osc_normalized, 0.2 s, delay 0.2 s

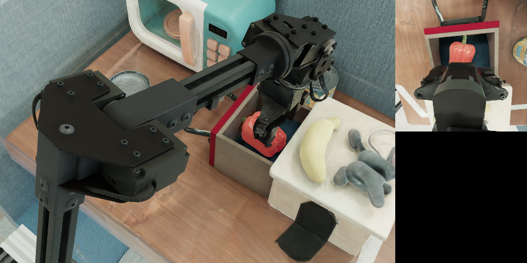R 365 -21 98, -6 8 -100, 100 -1 -6, 49. Camera 23 -168 597, 44 36 -82, 63 -77 0

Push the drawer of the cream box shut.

[-0.027, 0.238, -0.059, -0.013, 0.010, 0.019, -1.00]
